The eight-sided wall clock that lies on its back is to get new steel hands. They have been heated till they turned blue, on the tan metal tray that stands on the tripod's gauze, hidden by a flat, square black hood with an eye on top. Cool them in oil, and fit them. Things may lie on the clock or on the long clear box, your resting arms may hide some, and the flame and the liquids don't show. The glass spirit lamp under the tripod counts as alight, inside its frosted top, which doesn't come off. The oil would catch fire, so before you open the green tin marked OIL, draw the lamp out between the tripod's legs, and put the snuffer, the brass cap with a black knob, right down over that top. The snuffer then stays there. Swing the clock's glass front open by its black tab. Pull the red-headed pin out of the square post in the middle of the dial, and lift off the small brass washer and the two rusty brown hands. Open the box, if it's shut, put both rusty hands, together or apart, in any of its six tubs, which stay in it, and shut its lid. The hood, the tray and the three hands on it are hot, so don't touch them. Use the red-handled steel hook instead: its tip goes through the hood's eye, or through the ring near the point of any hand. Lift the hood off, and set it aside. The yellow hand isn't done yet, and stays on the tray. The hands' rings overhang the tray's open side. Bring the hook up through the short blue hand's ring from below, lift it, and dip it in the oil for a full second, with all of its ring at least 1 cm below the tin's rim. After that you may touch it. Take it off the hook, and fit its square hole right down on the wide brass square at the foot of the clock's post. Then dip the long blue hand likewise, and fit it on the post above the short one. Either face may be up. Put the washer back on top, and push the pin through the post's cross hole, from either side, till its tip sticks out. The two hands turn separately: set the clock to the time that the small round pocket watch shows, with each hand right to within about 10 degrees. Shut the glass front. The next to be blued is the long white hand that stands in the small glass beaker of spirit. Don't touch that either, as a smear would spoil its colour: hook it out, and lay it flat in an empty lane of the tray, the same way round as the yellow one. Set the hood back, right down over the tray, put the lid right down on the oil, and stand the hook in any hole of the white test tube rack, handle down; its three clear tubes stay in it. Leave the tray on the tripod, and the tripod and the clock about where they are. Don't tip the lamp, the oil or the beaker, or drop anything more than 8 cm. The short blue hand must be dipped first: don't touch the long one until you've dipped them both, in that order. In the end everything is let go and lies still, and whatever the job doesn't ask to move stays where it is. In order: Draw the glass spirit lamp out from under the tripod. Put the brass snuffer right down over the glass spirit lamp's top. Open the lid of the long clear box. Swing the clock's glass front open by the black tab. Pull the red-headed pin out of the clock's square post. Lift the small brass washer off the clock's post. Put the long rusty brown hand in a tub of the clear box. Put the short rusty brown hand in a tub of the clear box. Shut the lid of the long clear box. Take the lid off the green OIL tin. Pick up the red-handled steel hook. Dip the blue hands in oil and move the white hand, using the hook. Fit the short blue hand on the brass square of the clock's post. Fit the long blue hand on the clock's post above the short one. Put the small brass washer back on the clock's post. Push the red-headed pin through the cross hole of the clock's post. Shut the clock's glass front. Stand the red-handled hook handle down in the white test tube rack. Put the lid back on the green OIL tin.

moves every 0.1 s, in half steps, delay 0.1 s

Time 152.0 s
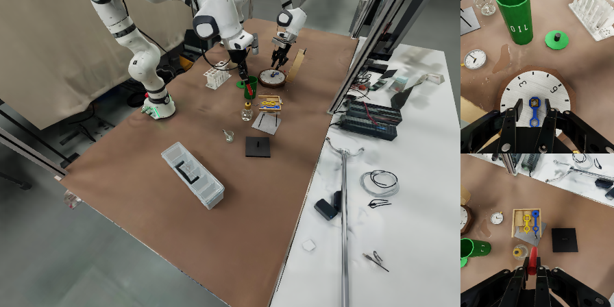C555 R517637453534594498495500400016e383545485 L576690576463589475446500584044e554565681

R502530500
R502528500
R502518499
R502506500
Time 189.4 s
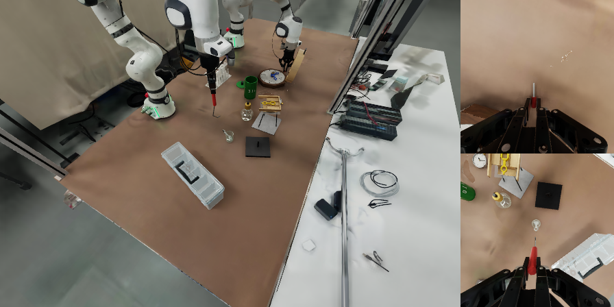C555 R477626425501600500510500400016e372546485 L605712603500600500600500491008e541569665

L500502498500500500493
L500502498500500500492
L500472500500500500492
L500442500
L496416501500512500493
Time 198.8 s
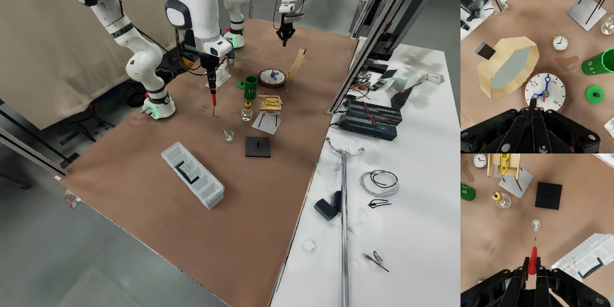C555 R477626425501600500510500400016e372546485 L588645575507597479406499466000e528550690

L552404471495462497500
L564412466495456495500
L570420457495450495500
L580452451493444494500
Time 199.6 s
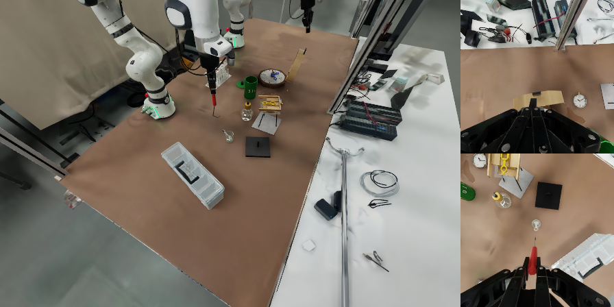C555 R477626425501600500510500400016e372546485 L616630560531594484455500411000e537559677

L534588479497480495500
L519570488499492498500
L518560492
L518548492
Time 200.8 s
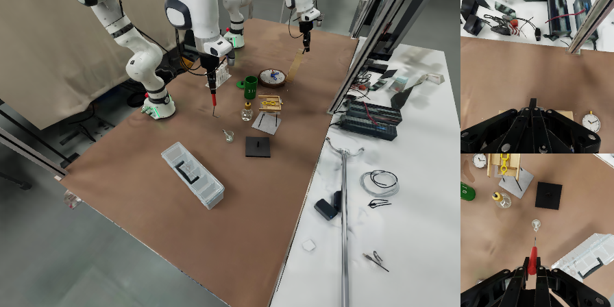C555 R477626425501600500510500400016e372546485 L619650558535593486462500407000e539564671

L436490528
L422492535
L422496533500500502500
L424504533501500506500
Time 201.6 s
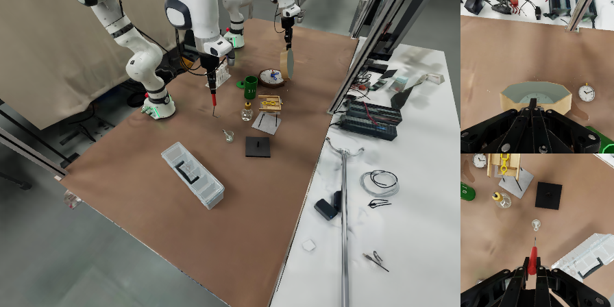C555 R477626425501600500510500400016e372546485 L589650570528595489462500407000e528552683

L425526531503500511500
L427532530503500511500
L431534529503500511500
L436540528503500511500
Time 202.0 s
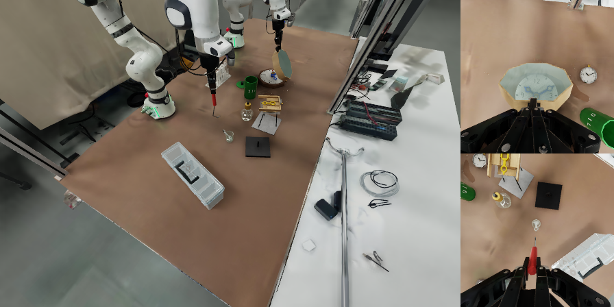C555 R477626425501600500510500400016e372546485 L575657576520598492463500407000e524550687

L436544526503500511500
L441550525502500511500
L445554522502500511500
L450560521502500511500
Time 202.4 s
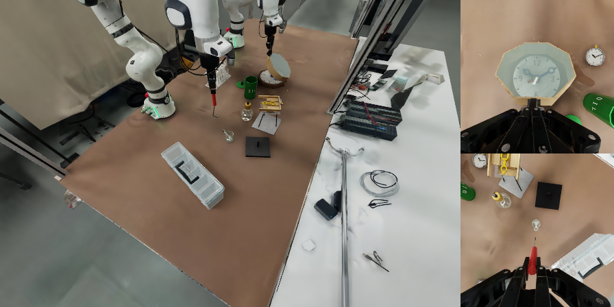C555 R477626425501600500510500400016e372546485 L562667581513599495463500407000e523550687

L455564518504502509500
L460570513504502509500
L467572510503500511500
L474572506502500511500
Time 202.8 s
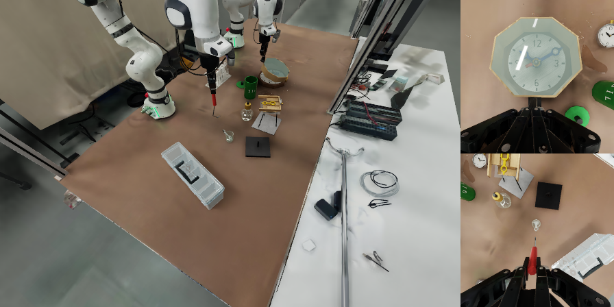C555 R477626425501600500510500400016e372546485 L554681585506600498463501407000e524552683

L478570507502500511500
L485552503500500508500
L491534502
L496518499500500502500
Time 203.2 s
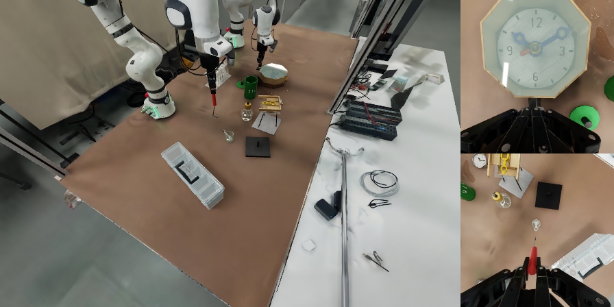C555 R477626425501600500510500400016e372546485 L551693586501600499463500407000e527555678

L494518501
L499512498
L499504498
hold
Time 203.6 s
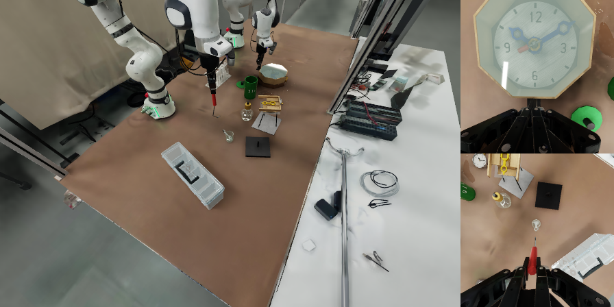C555 R477626425501600500510500400016e372546485 L550695586500600500463500407000e528556677

hold
hold
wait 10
R498520500 L502474499
R494542499 L502448499
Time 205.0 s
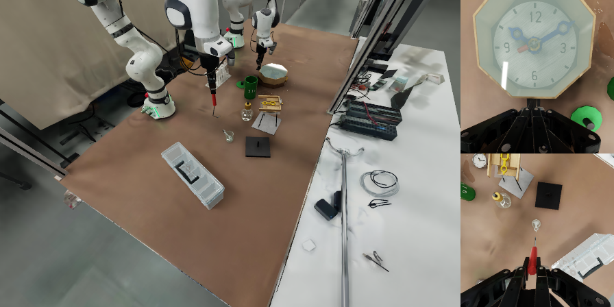C555 R477627425501600500510500400016e373545485 L550694586500600499463499407000e527554679

R489574495 L504416519501508502536
R483588492498498501490 L496406540503518503536
R485586492 L500408560501526502534
R491578494 L501414570501530502524
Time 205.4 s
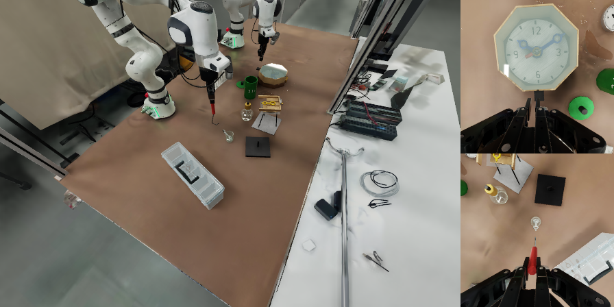C555 R474644424500600500510500401016e374545484 L552675591501600499452500412021e521549690

R501556494 L501418574501530502514
R507540496 L501418570501532502505
R508516500 L500416570501532502500
R503504503 L501418570501532504500
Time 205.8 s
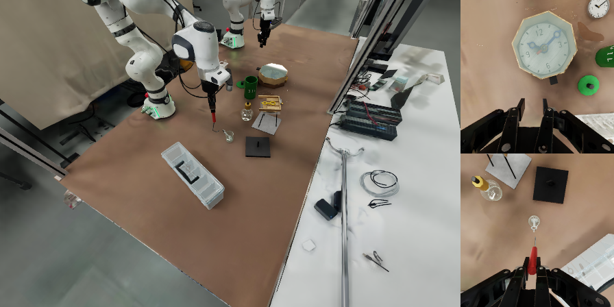C555 R475653424500600499510499401016e378545483 L554658605501600499433500426036e511544708

L501418570501532502500
L500418570501532502500
L499422565501530502500
L499426564501528504500
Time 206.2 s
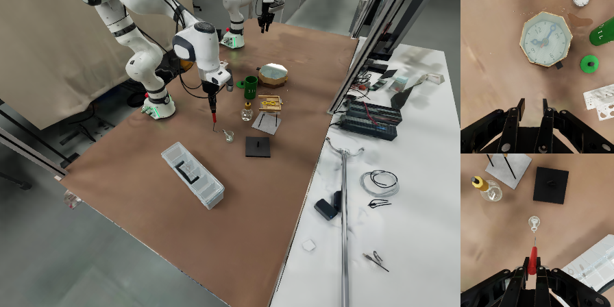C555 R475653424500600499510499401016e378545483 L557640619501600499417501444036e503544722

L497446547501522504500
L494460534501516502500
L492486515501508502500
L492496506
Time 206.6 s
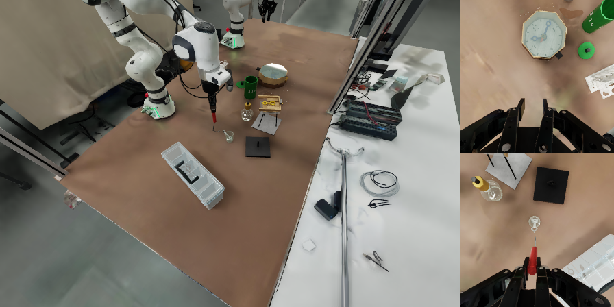C555 R475653424500600499511499401016e378545483 L558631626501600500412500453036e499545730

L491502502
L489502502
L489502502
L492500500
L492500500
L492500500
L492500500
L492500500
L494500501
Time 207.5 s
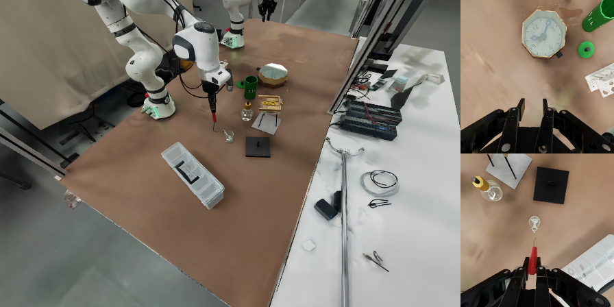C555 R475653424500600499511499401016e378545483 L557632626500600500412500453036e499545730

L496500501
hold
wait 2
R506516499
R514532501
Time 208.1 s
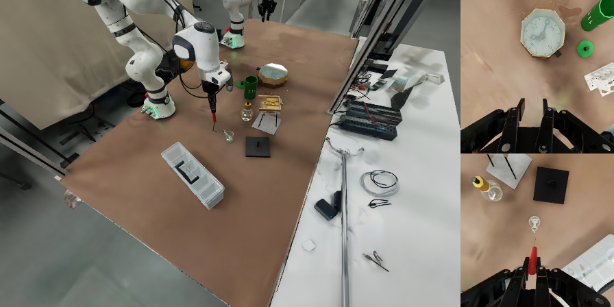C555 R475653424500600499510499401016e379545483 L557632626499600500411499454036e499545730

R520542501
R522540501
R512520501
R504506499
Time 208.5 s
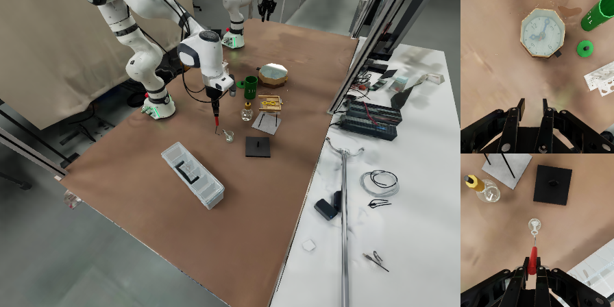C555 R478661425500600499510499401016e384545482 L557632626499600500411499454036e499545730

hold
hold
R506496499
R515490499
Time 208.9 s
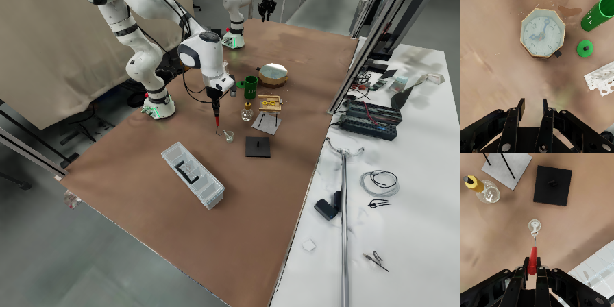C555 R478660425500600499510499401016e384545481 L557632626499600500411499454036e499545730

R522486501
R522486503
R520488503
R520488501
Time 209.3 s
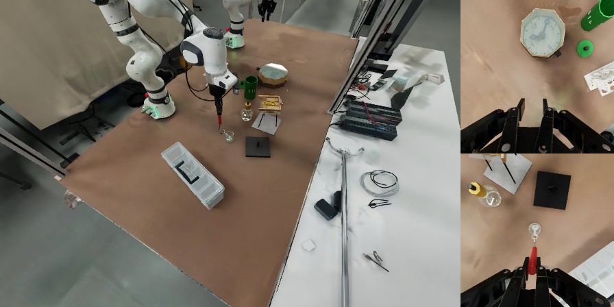C555 R482657425500600499511499401016e386545481 L557632626499600500411499454036e499545730

R516486500
R512484501
R514484501
R520488503
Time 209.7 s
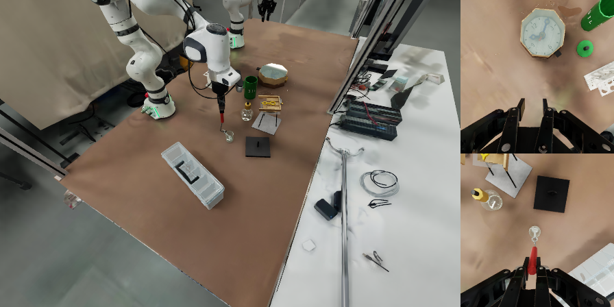C555 R485654425500600499511499401016e388545481 L557632626499600500411499454036e499545730

R524494502
R525496500
R525496500
R524494502
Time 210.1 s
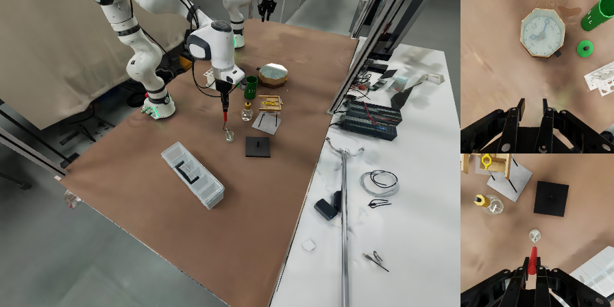C555 R490653426500600499511499401016e390545481 L557632626499600500411499454036e499545730

R520492503
R514486501
R504478499
R500474500
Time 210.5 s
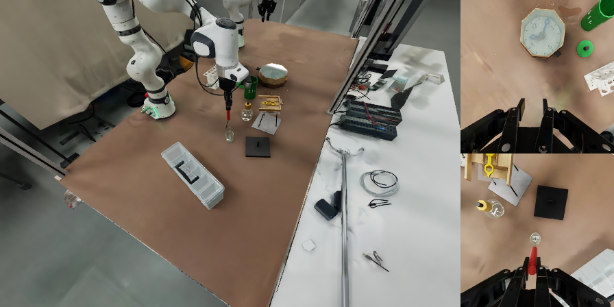C555 R493650426500600499511499401016e392545481 L557632626499600500411499454036e499545730

R496464501
R496456499
R497448497
R499444498
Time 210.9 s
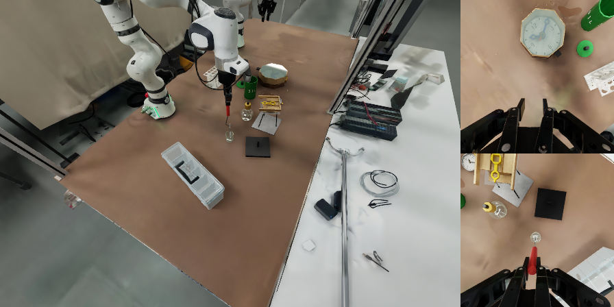C555 R492641426500600500511500401016e389545481 L557632626499600500411499454036e499545730

R498438500
R498432500
R509426504
R521424507
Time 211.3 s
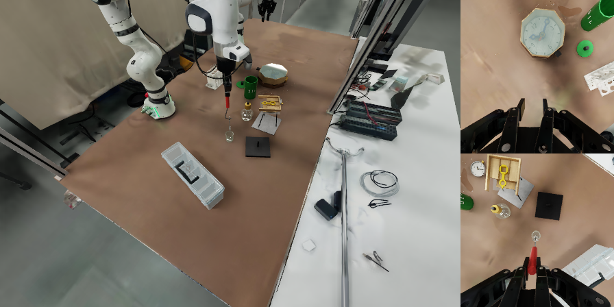C555 R492627426501600499511499401016e387545482 L557632626499600500411499454036e499545730

R534422514501502502490
R541422518
R546422521500504500490
R550424524500506500490
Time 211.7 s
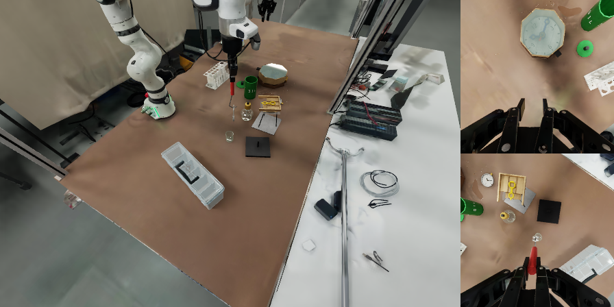C555 R500611430500600500509500400016e393545482 L557632626499600500411499454036e499545730

R553432527500506502490
R561436527500506502490
R571446532500506502490
R572452534502506500490
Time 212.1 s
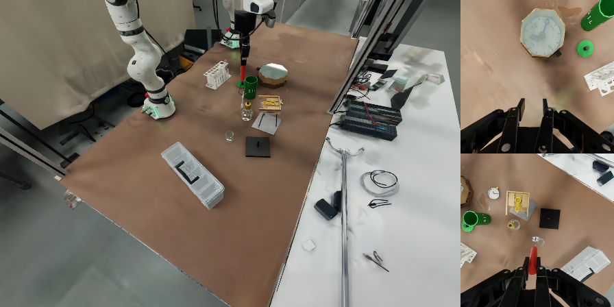C555 R513597437500600499504499400016e404548481 L557632626499600500411499454036e499545730

R576466535502506500490
R581476538500508500490
R581500540500508502490
R579520538500506502490
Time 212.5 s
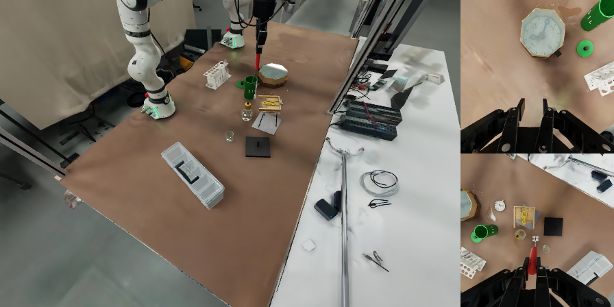C555 R529593445500600500499500400016e419553481 L557632626499600500411499454036e499545730

R569544529500506500490
R562554525
R548548514500504500490
R540540506
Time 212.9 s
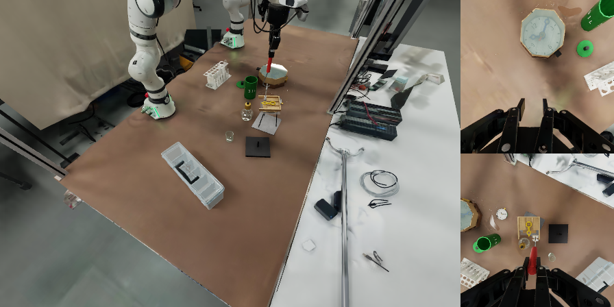C555 R541603451499600500496500400016e429559481 L557632626499600500411499454036e499545730

R533530498
R532526497
R519514498
R509504498
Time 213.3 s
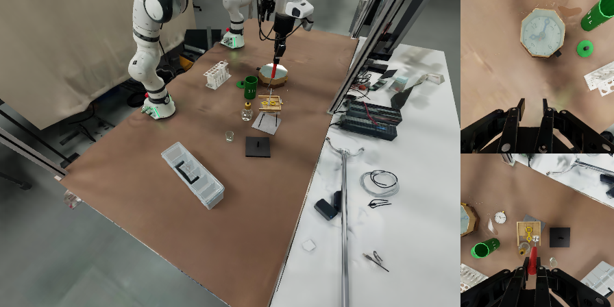C555 R547609451499600500496500400016e434562480 L557632626499600500411499454036e499545730

R500496500
hold
hold
hold
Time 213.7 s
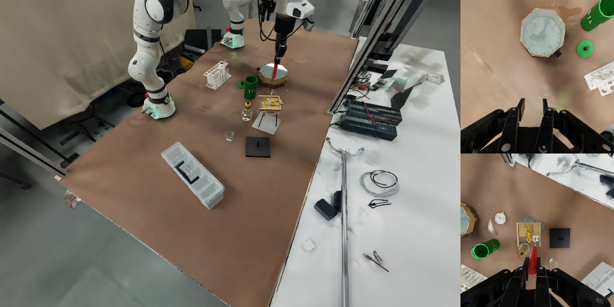C555 R547609451499600500496500400016e435563480 L557632626499600500411499454036e499545730

hold
hold
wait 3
R498504500498500489490
R496506499498500481490
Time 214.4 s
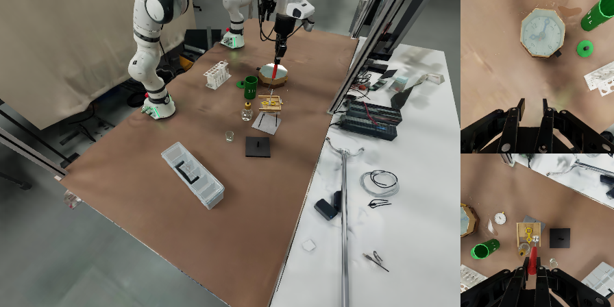C555 R548609450502600500495500400016e431560481 L557632626499600500411499454036e499545730

R487510503497500477490
R487512503497500479490
R492516500497500477490
R490514500497500477490
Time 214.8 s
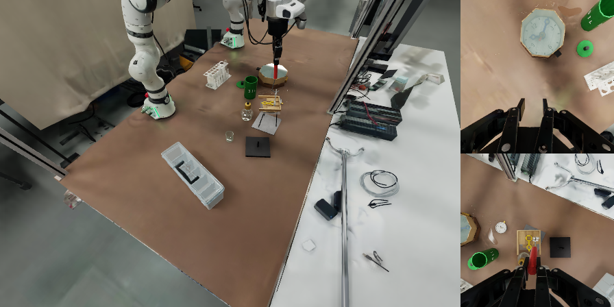C555 R546611451519598499495499400016e418552483 L557632626499600500411499454036e499545730

R490512500499498477490
R491516504499498479490
R498524501499500485490
R498526501498500491490
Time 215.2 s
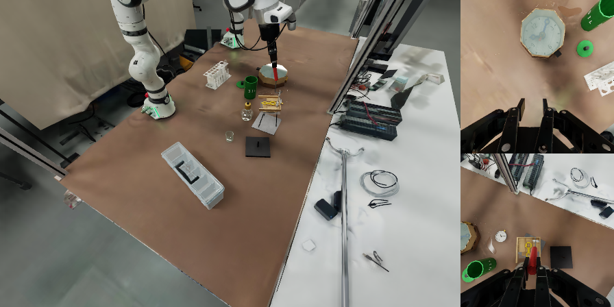C555 R545614451533594498495499400016e408548483 L557632626499600500411499454036e499545730

R500522500
R498520500
R496510499
hold
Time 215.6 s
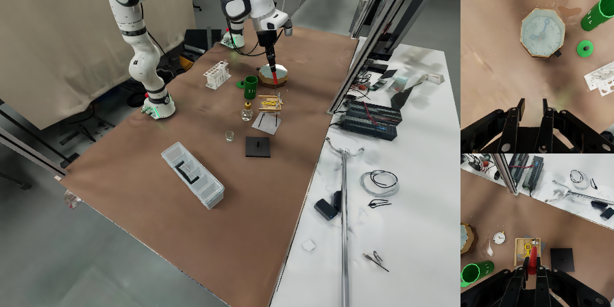C555 R545618451534594497495499400016e406548484 L557632626499600500411499454036e499545730

R485500501
R471506501
R463508501
R463506501
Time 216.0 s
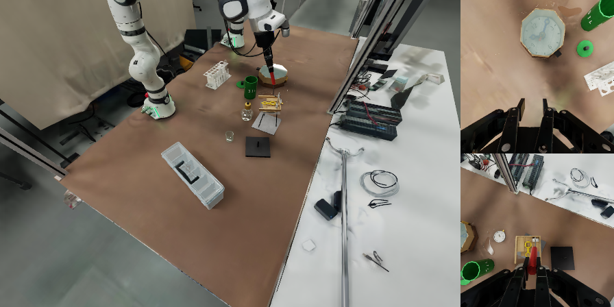C555 R541618451534594497495499400016e403547484 L557632626499600500411499454036e499545730

R465508500
R465512500
R461520501
R459526500
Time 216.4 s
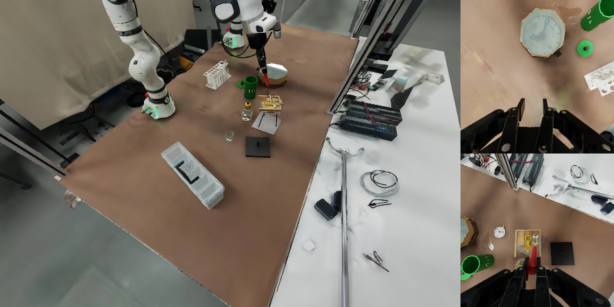C555 R534620452534594497495499400016e396546484 L557632626499600500411499454036e499545730

R459532500
R463536499
R469542501
R473542500
